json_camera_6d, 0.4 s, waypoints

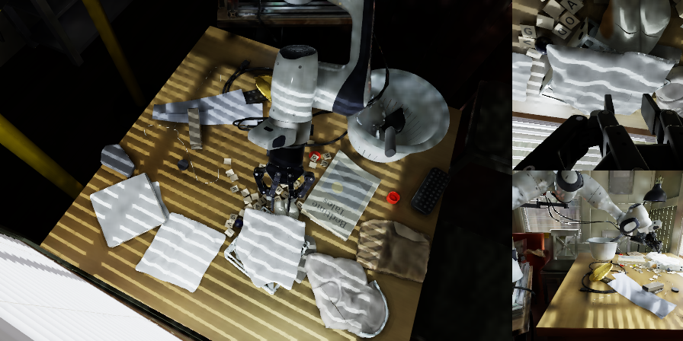R 57 81 765, -6 89 46, 100 9 -4, 34. Camera 834, 0 -45 -89
{"arm": {"position": [0.057, 0.081, 0.765], "rotation": [0.078, -0.453, 0.888, 0.995, 0.090, -0.041], "gripper": 0.034}}

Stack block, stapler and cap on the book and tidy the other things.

{"arm": {"position": [-0.008, 0.048, 0.769], "rotation": [0.027, -0.435, 0.900, 0.999, 0.034, -0.014], "gripper": 0.039}}
